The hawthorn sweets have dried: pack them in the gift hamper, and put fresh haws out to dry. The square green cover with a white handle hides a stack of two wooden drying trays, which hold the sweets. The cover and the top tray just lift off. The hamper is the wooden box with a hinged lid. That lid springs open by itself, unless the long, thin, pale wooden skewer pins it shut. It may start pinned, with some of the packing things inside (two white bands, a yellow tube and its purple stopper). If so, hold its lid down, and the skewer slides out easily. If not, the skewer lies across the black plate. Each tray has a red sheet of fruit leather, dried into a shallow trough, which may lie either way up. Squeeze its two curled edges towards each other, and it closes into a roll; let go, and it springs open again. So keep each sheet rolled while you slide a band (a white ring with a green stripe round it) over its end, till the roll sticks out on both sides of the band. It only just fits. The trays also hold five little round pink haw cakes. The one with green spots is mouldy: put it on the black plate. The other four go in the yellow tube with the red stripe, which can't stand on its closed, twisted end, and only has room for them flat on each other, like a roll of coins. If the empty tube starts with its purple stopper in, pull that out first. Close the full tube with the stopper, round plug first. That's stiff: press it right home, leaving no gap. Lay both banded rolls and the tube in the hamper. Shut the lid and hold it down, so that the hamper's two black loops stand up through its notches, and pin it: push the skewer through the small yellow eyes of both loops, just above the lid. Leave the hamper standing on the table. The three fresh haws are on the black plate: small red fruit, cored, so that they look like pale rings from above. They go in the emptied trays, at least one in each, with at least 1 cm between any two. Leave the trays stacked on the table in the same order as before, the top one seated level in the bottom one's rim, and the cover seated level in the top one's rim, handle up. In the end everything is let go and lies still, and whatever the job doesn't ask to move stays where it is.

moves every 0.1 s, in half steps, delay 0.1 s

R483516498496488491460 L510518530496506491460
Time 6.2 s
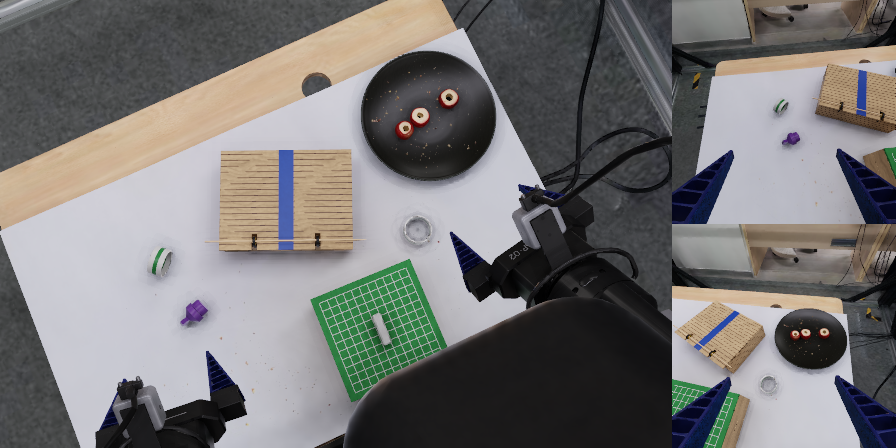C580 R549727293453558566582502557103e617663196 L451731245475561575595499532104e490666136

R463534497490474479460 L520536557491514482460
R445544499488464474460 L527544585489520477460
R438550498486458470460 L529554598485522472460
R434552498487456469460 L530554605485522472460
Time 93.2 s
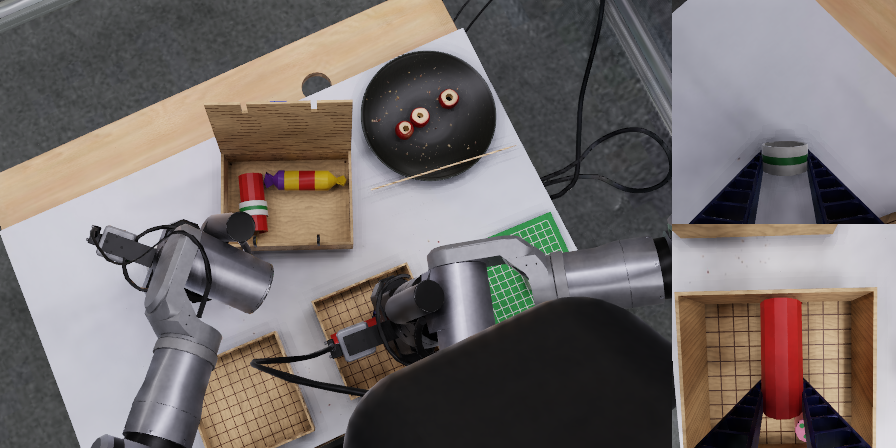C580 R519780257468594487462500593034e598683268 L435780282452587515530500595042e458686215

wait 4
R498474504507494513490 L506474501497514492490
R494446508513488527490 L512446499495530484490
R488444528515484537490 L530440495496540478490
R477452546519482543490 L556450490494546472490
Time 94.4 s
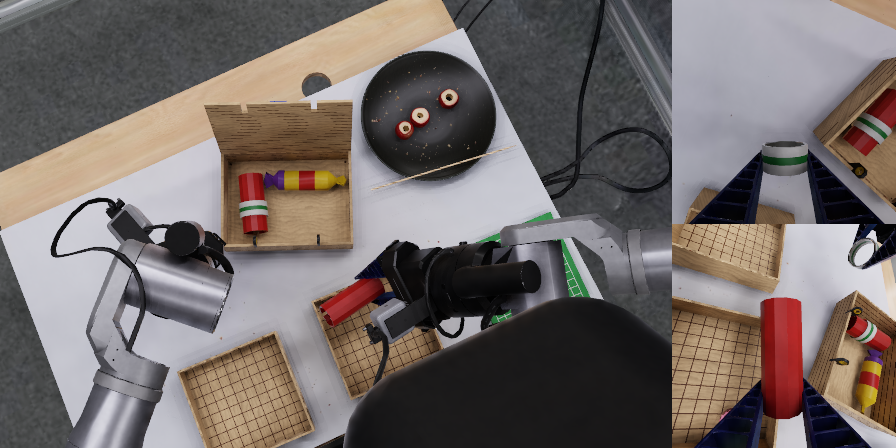C580 R511763273429571496455460579033e613673272 L453764278490597521572493569042e443683204

R480472575521484539490 L576456482492548471490
R481472569520484537490 L574454486493548474490
R488482555516488526490 L575456484493548474490
R489488539512492517490 L575456484493546474490
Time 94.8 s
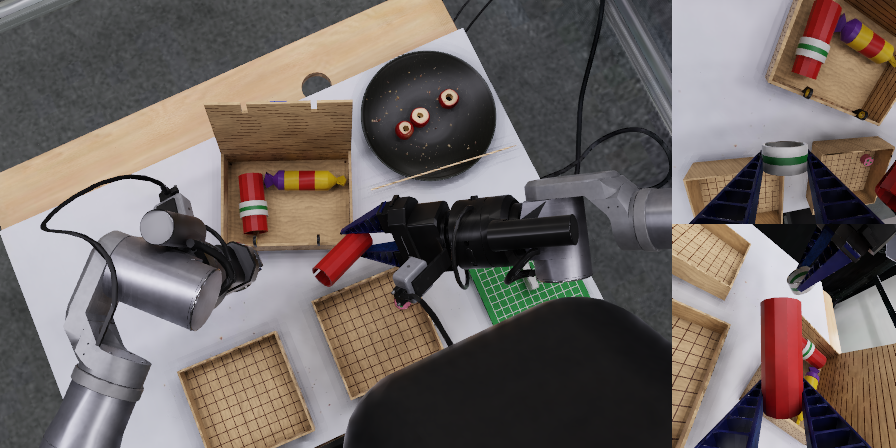C580 R506756287412548495461437567033e611670278 L471755273518598513590479539042e439680206

R494496517504496509490 L574456481491546473490
R498502504 L576458482491548473490
R500504496 L570464486491548473490
L566470488491548473490
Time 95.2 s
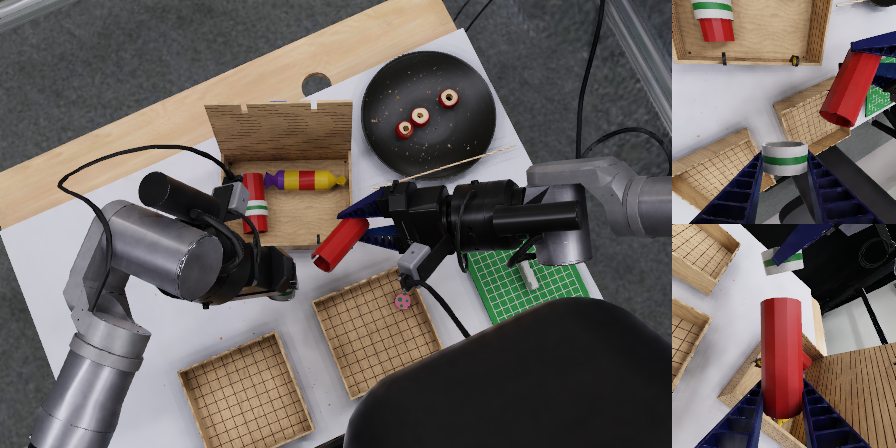C580 R505755291410543494464432564033e608670279 L487746269540592497592461507042e440678213

L540490505493532483490
R499502497 L521506517496516491490
R499502497 L509508513496506498490
L509506509
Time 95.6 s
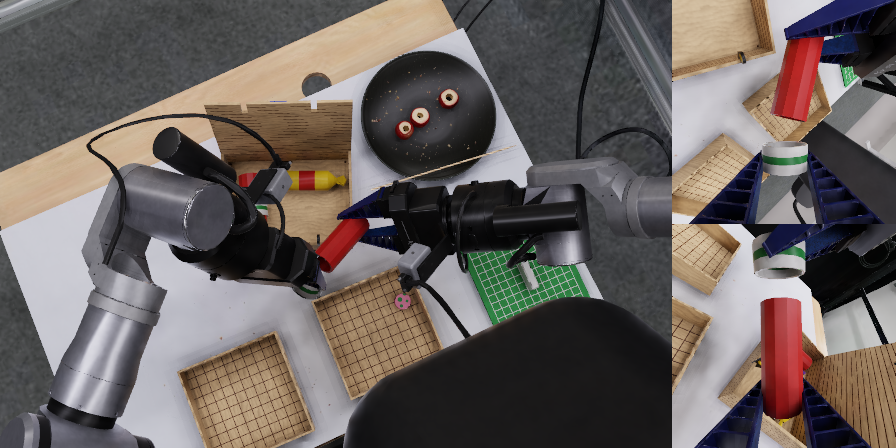C580 R505755291410543494464432564033e608670279 L495744270548586484586450490042e444676223

L504504504e496490509
Le491492504
L496502498
hold
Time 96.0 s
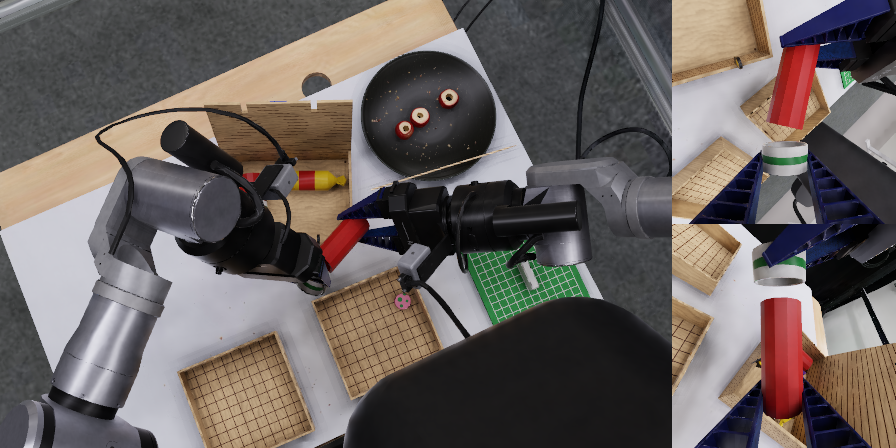C580 R505755291410543494464432564033e608670279 L496744271548586484586450490042e444675225

hold
L499502502
L502504505
L504506509
L505504507
L504504506
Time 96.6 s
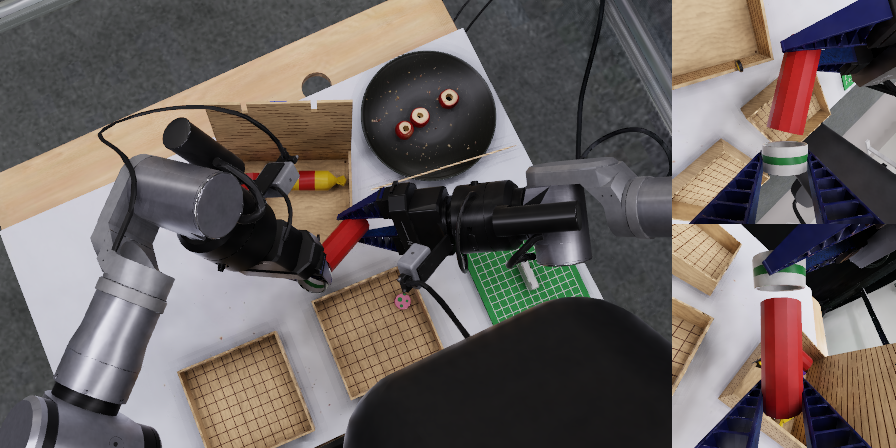C580 R505755291410543494464432564033e608670279 L497745272548586484586451490042e445674226

L505504507
L507504508
L505504507e501490512
L503504504e497490510
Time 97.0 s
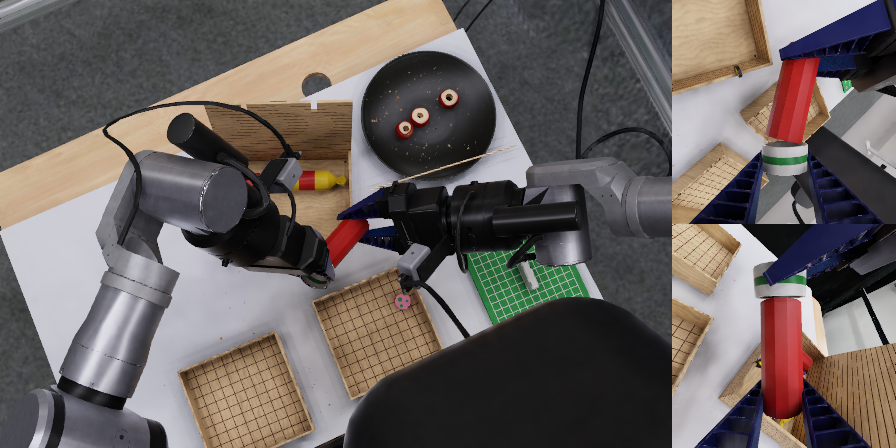C580 R505755291410543494464432564033e608670279 L498745274548586484586450490042e446674227

L497504501
L496504503
L496504504
L500504504
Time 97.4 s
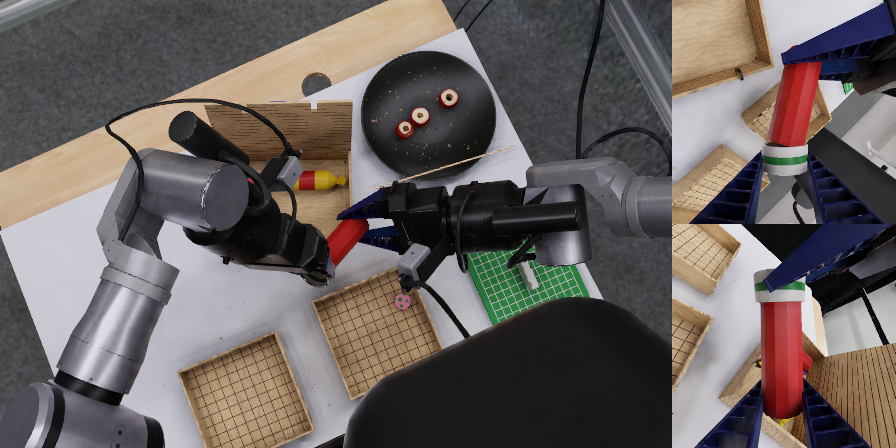C580 R505755291410543494464432564033e608670279 L498746274547586483586451490042e446673228

L500506504
L502506505501502498490
L503506508502504496490
L500504504
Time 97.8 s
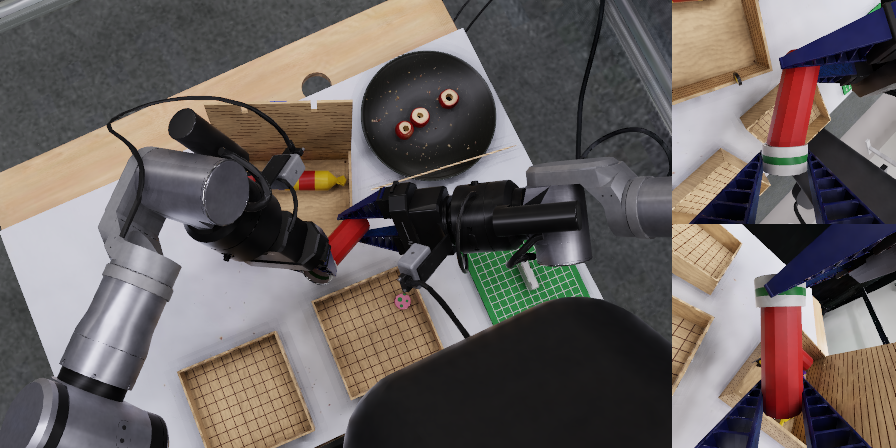C580 R505755291410543494463432564033e608670279 L498747275549586483585449488042e447673229

L498504504504508493490
L500502504507516486490
L502504505507512486490
L504504509505510489490
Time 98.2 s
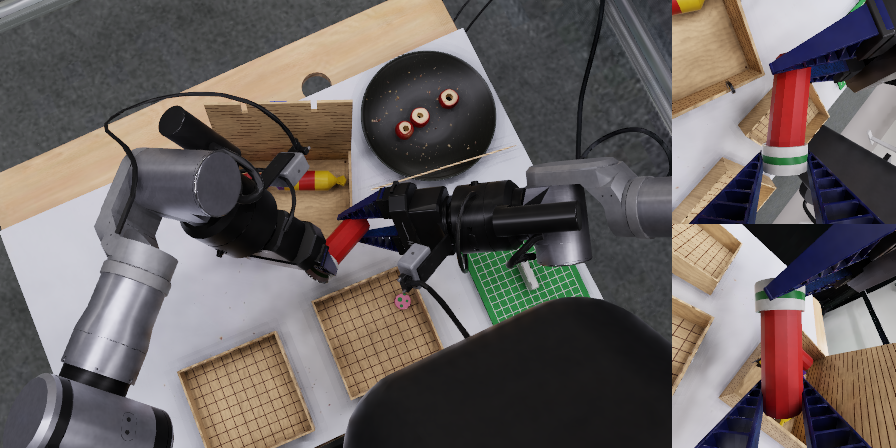C580 R505755291410543494463432564033e608670279 L499747276553583482580444479042e448673230

L507502508504508491490
L502502505503504495490
L501500503
hold
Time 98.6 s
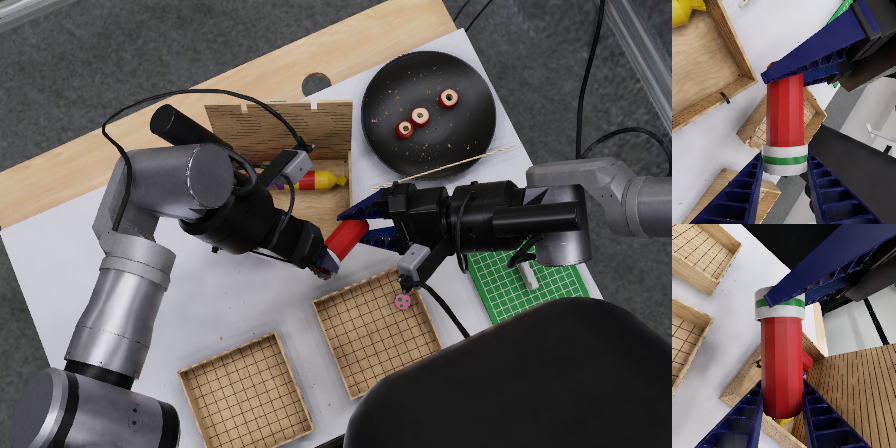C580 R505755291410543494464432564033e608670279 L499748277557580482576440473042e450673232

hold
L506504510
L513508518
L518512522
L519514525
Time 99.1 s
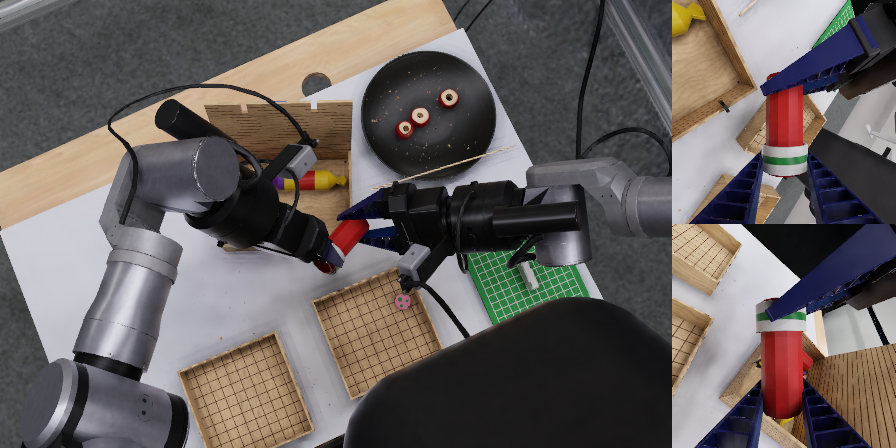C580 R505755291410543494464432564033e608670279 L501749279557580482576440473042e452672234

L515510519
L509508513
L504504506499500502517
L502500501499500502517
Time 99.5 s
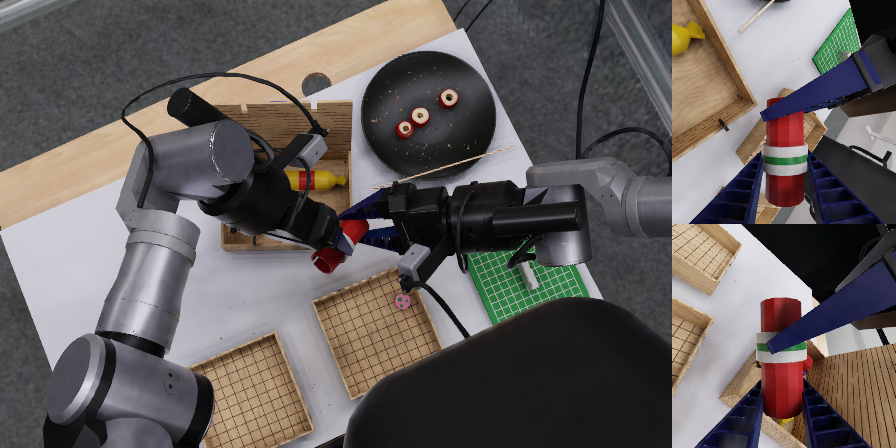C580 R505755291410543494464432564033e608670279 L504751283557580482576440474044e458670239

L498500499500500500512
hold
hold
hold
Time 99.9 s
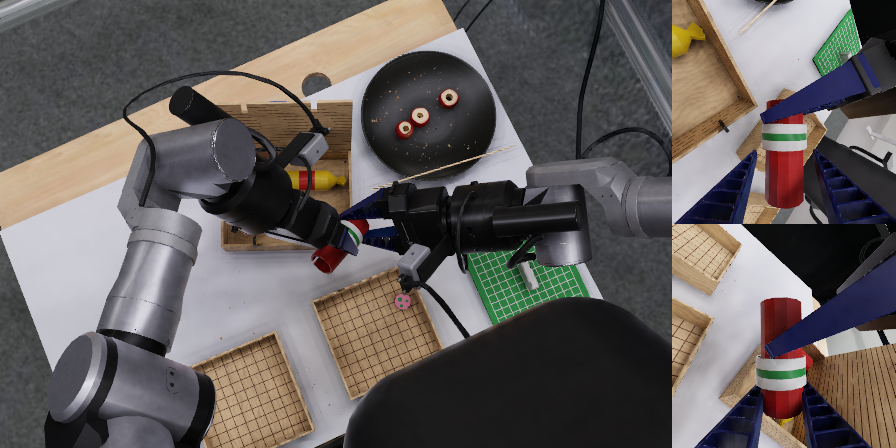C580 R505755291410543494464432564033e608670279 L504751283557580482576441474058e457670239

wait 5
L487490491500496504500
L472480484500490509500
L468476479502490510500
L472474479504492511500
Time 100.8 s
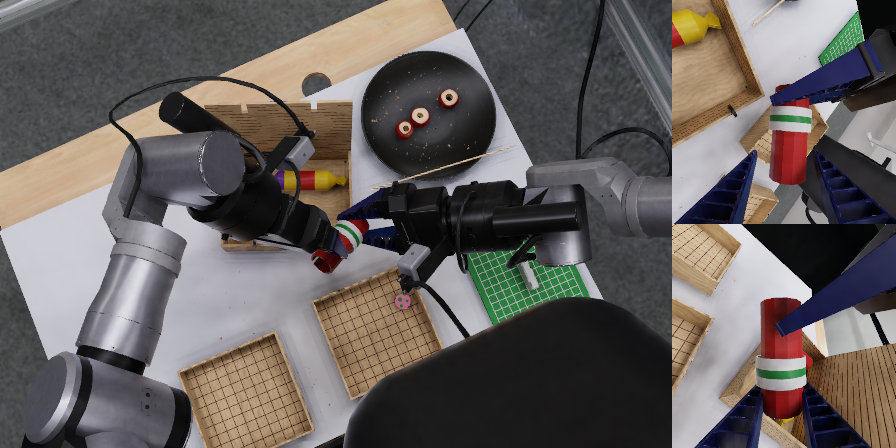C580 R505755291410543494464432564033e608670280 L500748281554583485580444479058e451672233

R494512508490510488490 L454496450504482520500
R488526519480520477490 L435518420503474526500
R479528523474526471490 L429536397502472528462
R477536524471530465490 L433538397504472527462
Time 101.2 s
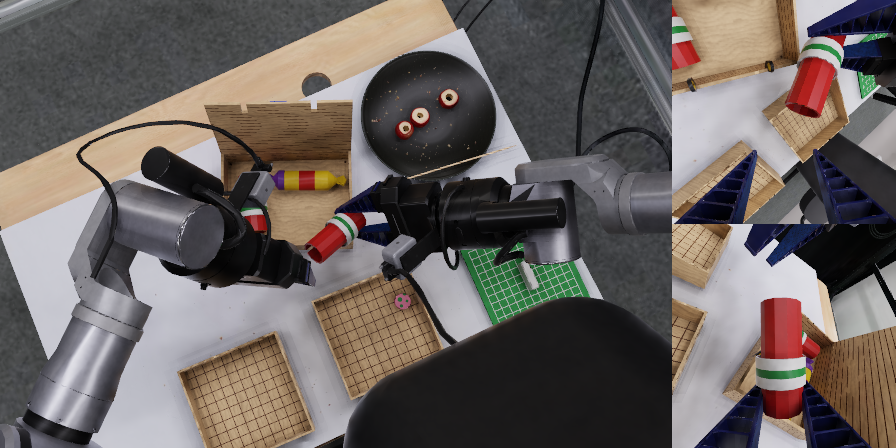C580 R504759294415553499464444574033e605670282 L487749270542591495591458493051e438674216

R477536520469532464490 L433542393503472526476
R479534519469532464490 L433542393502470528494
R485538517467530463490 L433542393502470528500
R487542518469530464490 L433540393503472526500
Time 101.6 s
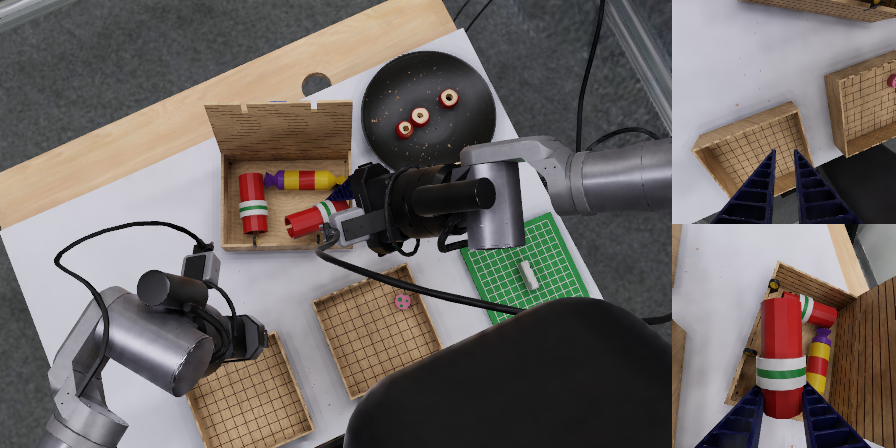C580 R500768299433574502474474593033e594668288 L470759248521598504597479515020e430674192

R495544515472530462490 L437538399501472525500
R501542507471532461490 L441538403500472522500e516490405
R503536508479522474490 L460528428501480516500e520494429
R503532508490512484490 L469520446501484512500
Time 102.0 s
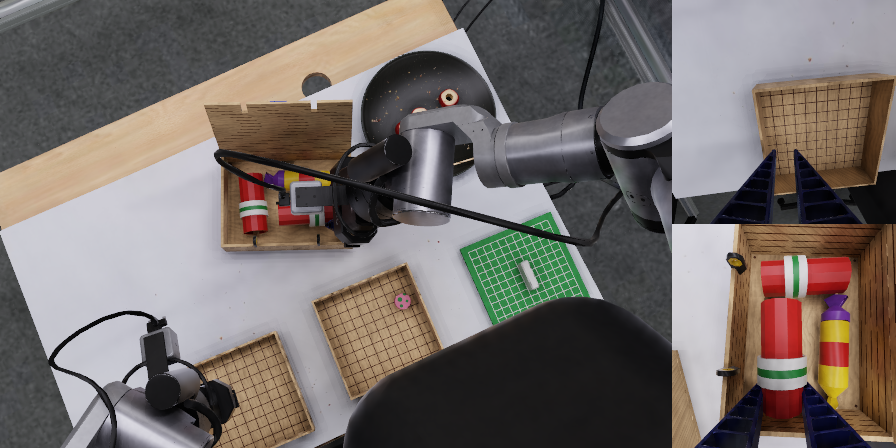C580 R498776300455589496493501600033e576666292 L457767229501600508594496534020e430671172

R508526506496508491490 L486508479502492505500
R501516503 L496502494
R501508503500500500514 L500498504
R499502497500500500513 L500498504
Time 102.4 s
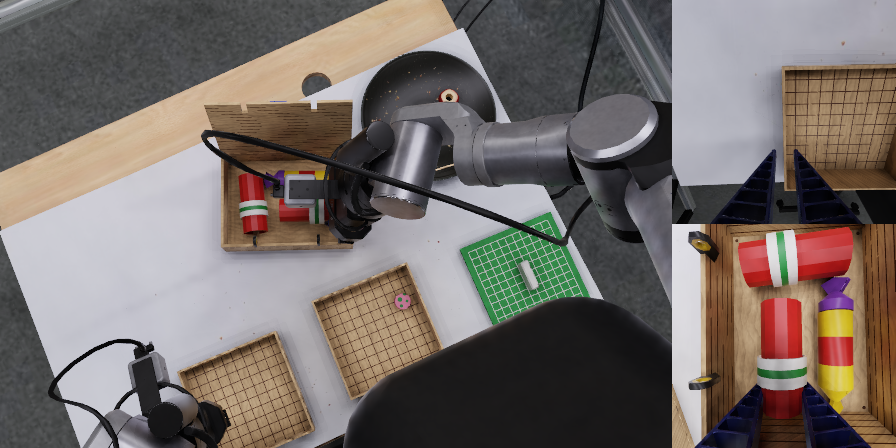C580 R499781301459591495498505600035e570668290 L454769223497600508592500539020e431670167

R500500500500500500509 L500498504
L500498504
L500498504
hold
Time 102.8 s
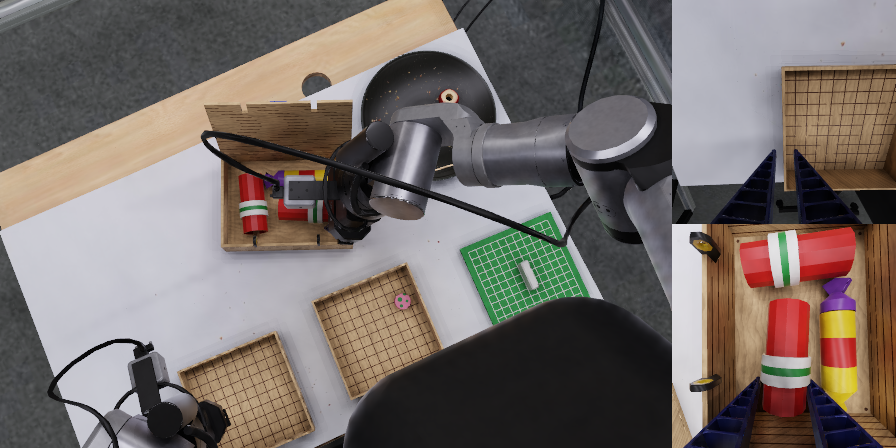C580 R499781301459591494498505600045e570668290 L454769224497600508592500539020e431670167

hold
hold
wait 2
R500466500502496496500
R500430500502492492500
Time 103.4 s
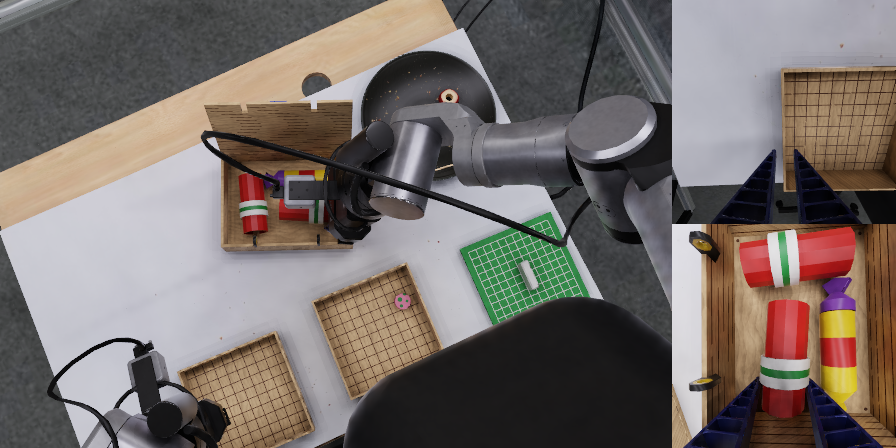C580 R499780301460592495497505600045e571667291 L454768224497600508592500539020e431670167

R506414487504486491487
R515420474505484489487
R541462440504484488492
R561498419504484488500
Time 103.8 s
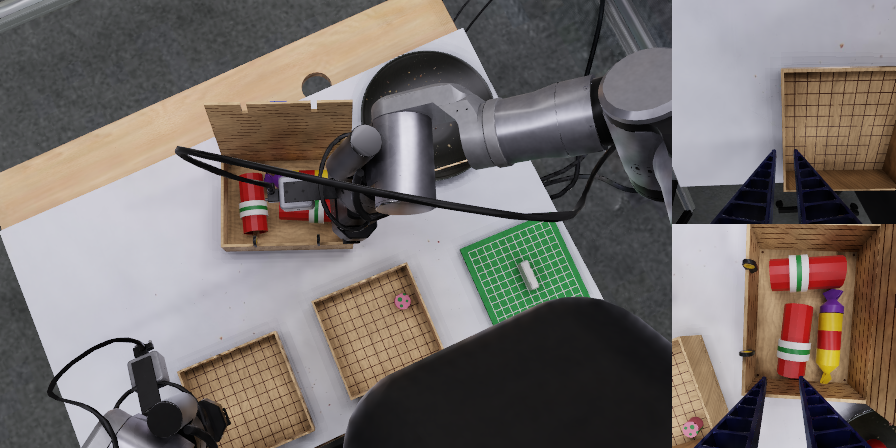C580 R502765298468594495490502599033e575659298 L454768224497600508592500539020e431670167

R579522401503484486500
R578524403502486487500
R576524406502486487500
R573522413504488488500e533536474
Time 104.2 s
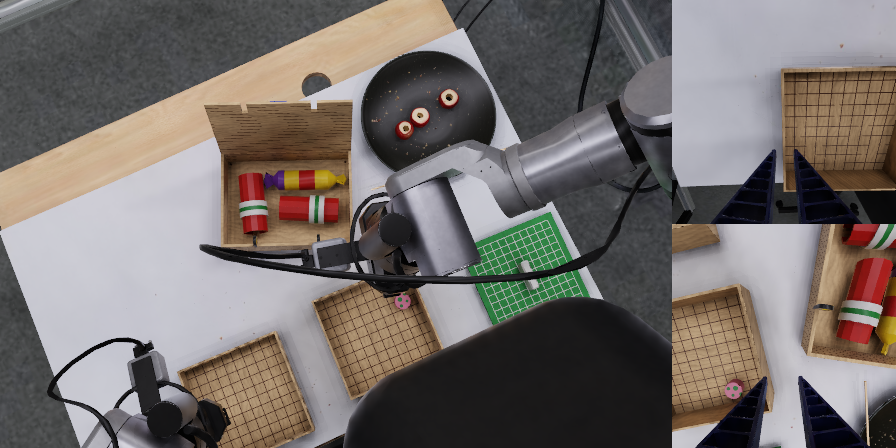C580 R517768280477597495479500598032e581660296 L454768224497600508592500539020e431670167

R555516431502490492500e526530475
R539512448498494495500
R520506479
R509502491
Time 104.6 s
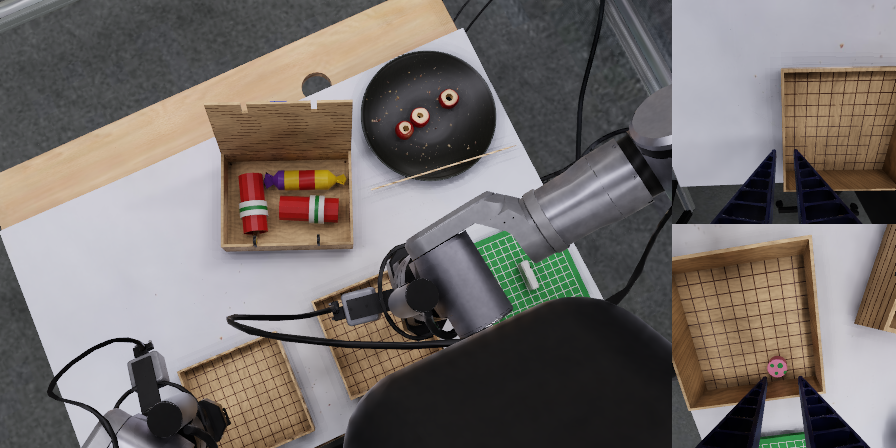C580 R527771268483598495473500596032e586665293 L454768224497600508592500539020e431670167

hold
hold
R500510500
R499522497
R500534496
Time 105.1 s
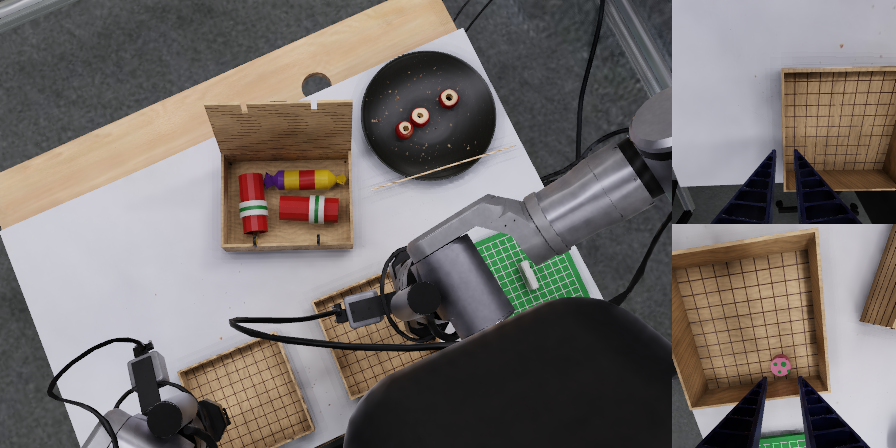C580 R527773268483598495474500596032e586666292 L454768224497600508592500539020e431670167

R502540496
R503532499
R501520498
R499510497500500500477
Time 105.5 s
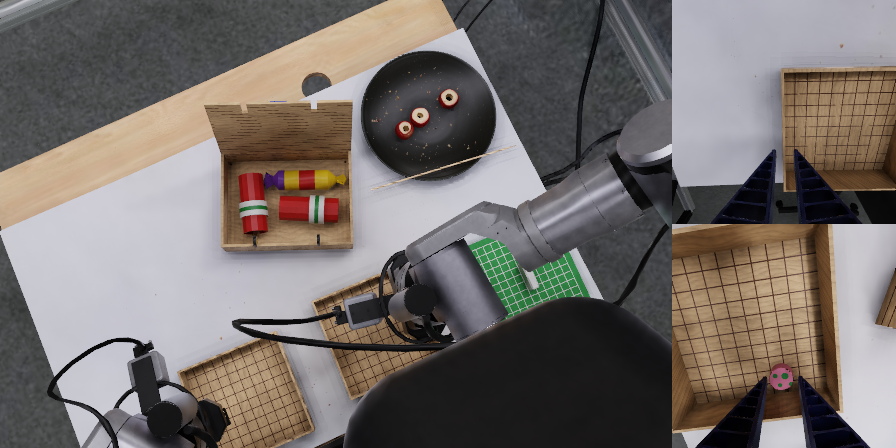C580 R527779267483598495474500596032e584669290 L454768224497600508592500539020e431670167

R499504497500500500477
R499502497500500500487
R499502497500500500487
R499502497500500500487
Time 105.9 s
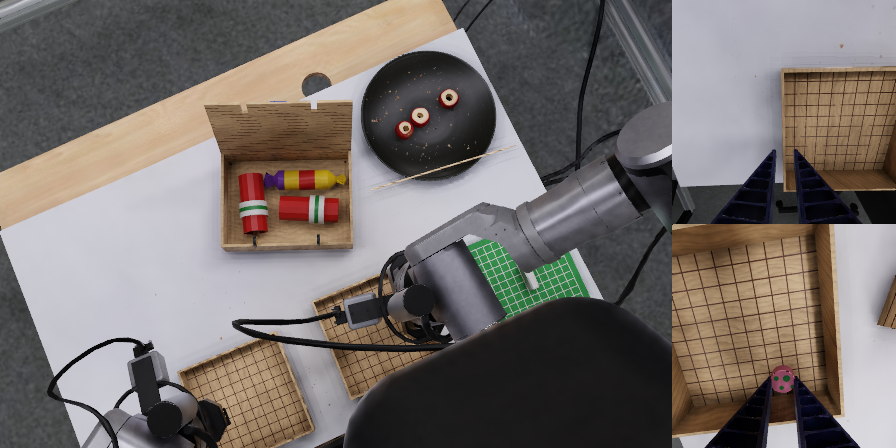C580 R527780267483598496474500596023e584669290 L454768224497600508592500539020e431670167

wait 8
R499462497
R501422498500504500490
R503422530499506502490
R512440557499506502490
R526476600502508501490
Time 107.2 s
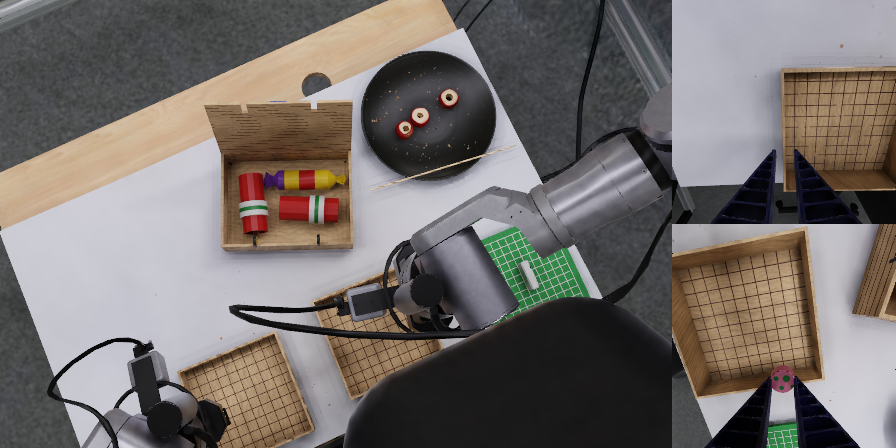C580 R529767271484599496477501597023e588663294 L454768224497600508592500539020e431670167

R532506619501508503490
R541518637503510499490e530474506
R539518636503510499490e519484503
R537520635502512501490
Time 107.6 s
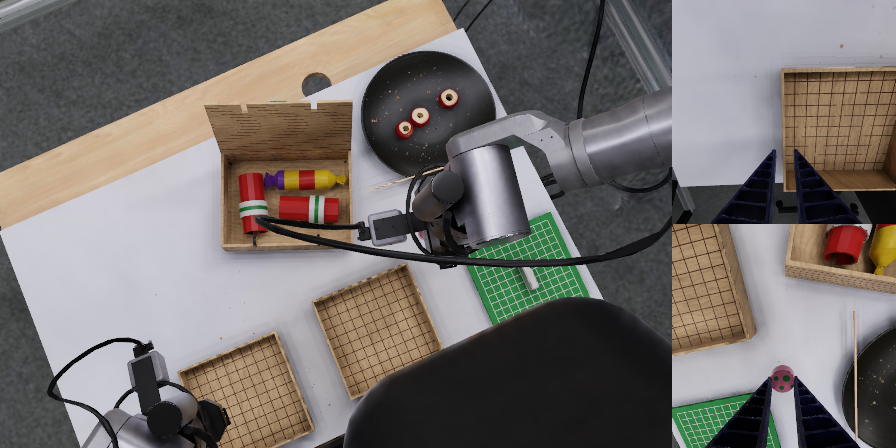C580 R536768295483598496481501598023e594655298 L454768224497600508592500539020e431670167

R543520638503510499490
R539516636503510499490
R536518628503512499490
R525526589502510501490
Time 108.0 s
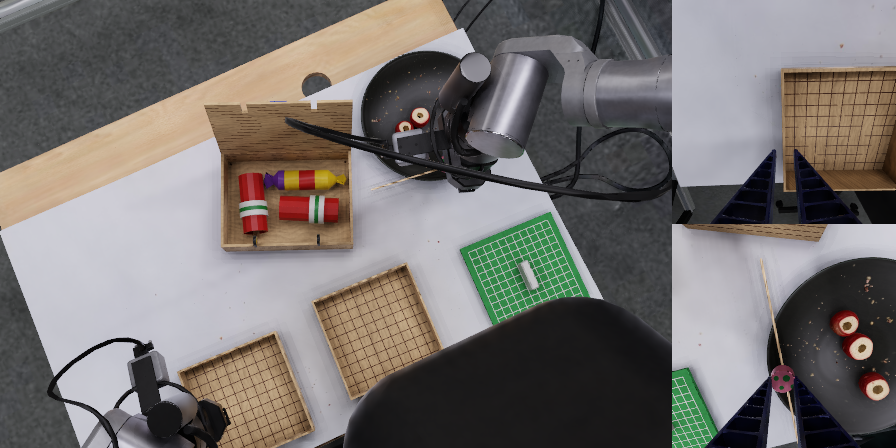C580 R544772321483598497487501599023e593654298 L454768224497600508592500539020e431670167

R517534551503508499490
R507530517
R501518507
R498508499499500502514
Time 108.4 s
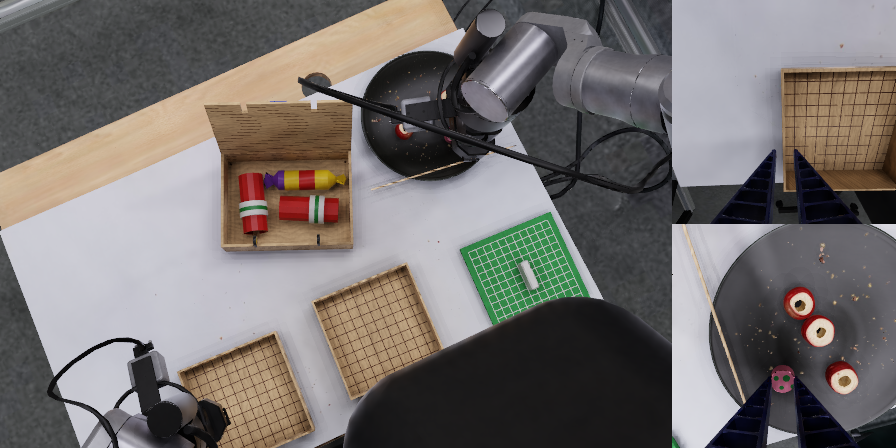C580 R547777331483599499491500600023e587659296 L454768224497600508592500539020e431670167

R496502498499500502510
R500500500500500500506
R500502500
hold
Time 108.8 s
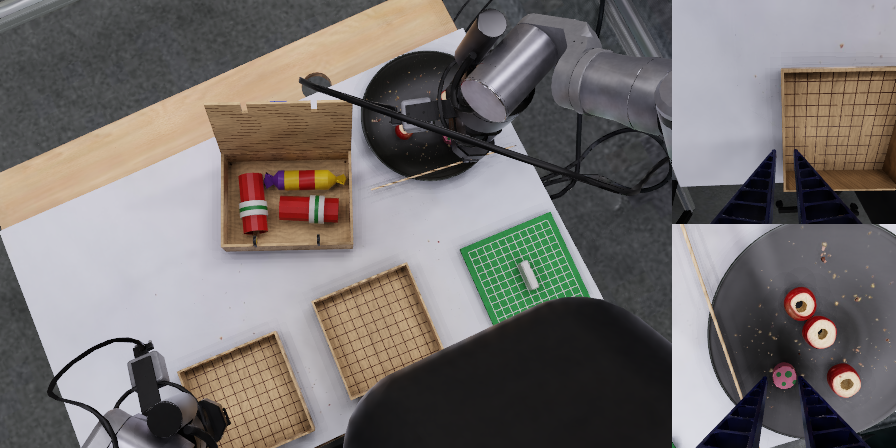C580 R547778330483599498491500600032e587660296 L454768224497600508592500539020e431670167

hold
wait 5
R500468504506500501500
R498438508513500502500
R492450543519498503511
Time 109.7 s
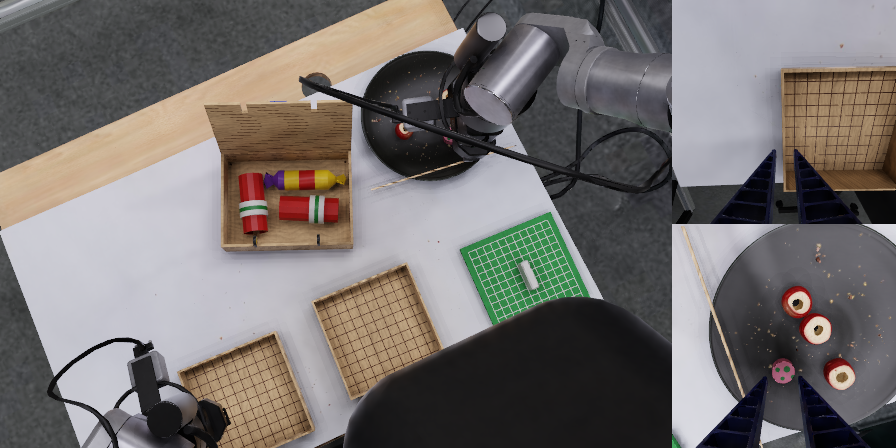C580 R548774332483599502492497600032e589658297 L454768224497600508592500539020e431670167

R485480571521496504511
R494496571517500502507
R496502556511500501500
R496502530
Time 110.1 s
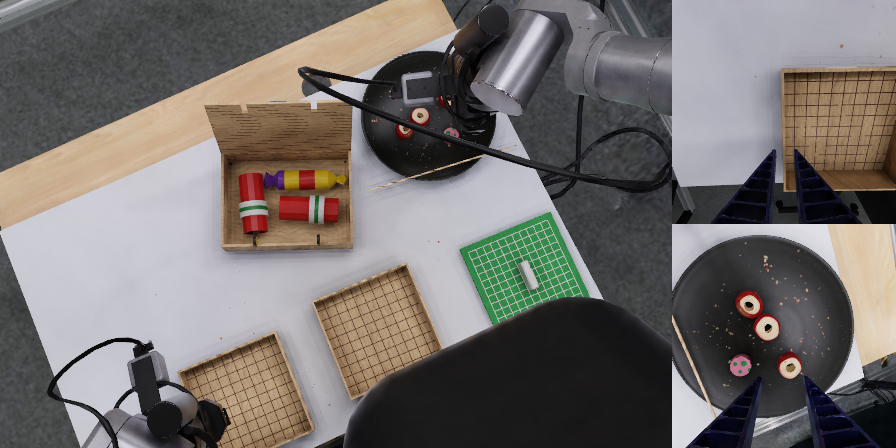C580 R546770343481597514490484598043e590654299 L454768224497600508592500539020e431670167

R499498511
hold
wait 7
R498512499
R498522499
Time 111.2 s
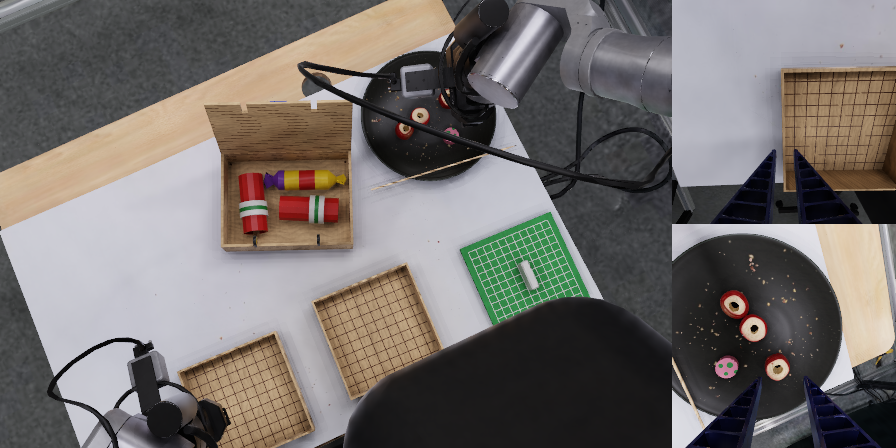C580 R546770346481597515490483598043e588656298 L454768224497600508592500539020e431670167

R500536496
R503540499
R503532499
R503520499
